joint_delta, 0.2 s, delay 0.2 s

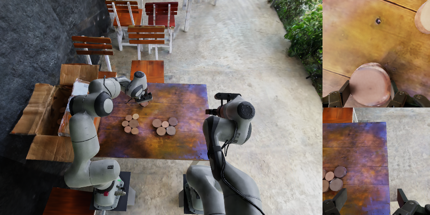R joints -6 -63 -6 -163 -1 126 -9, 350 -345 385, 46 -1 -89, 0 -100 1, 88. L joints 12 45 -28 -102 32 140 125, 630 124 14, 0 0 -100, -36 93 0, 69. Camera -149 -35 1277, 50 1 -86, 4 -100 1

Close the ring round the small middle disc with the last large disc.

R500500500500500500500501 L508484489492490486506459
